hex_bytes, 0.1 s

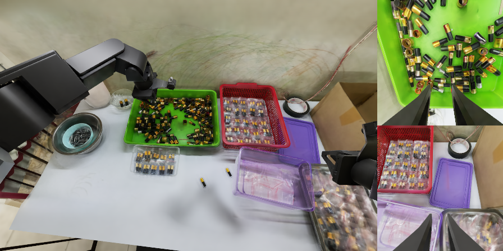R 366 416 152, 2 75 66, 100 0 -4, 20. L -138 496 400, 9 99 4, -10 5 -99, 29. Base. Camera 593, 0 86 50, 100 0 0

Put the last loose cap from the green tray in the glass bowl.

800800800800800800C8F96883C8247C88508FDB46800800800
